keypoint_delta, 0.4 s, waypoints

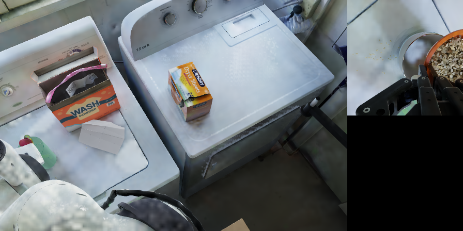R -477 899 204, -26 96 3, -96 -27 13, 7. Camera 1041, 0 90 44, 100 0 0

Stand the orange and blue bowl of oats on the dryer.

R610493470509500506523505512
